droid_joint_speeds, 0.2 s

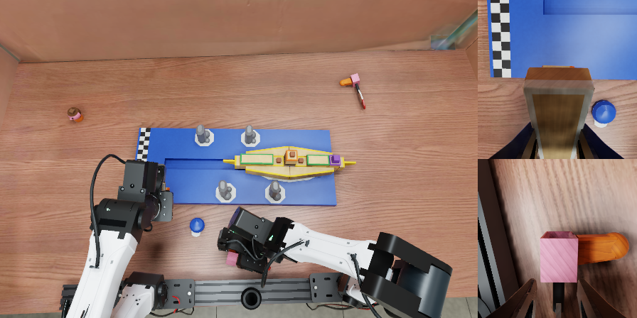R joints 62 89 38 -25 -22 -9, 76 22 34, -21 37 -90, 92 -23 -31, 34. L joints -8 60 47 -59 -3 -5, 214 226 148, 32 1 -95, -5 -100 -3, 31. Camera 32 32 909, 36 -1 -93, -4 -100 0

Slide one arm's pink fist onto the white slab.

[0.03, 0.04, -0.04, 0.09, 0.01, 0.03, 0.65, 0.02, 0.00, 0.00, 0.00, 0.01, 0.02, 0.82]
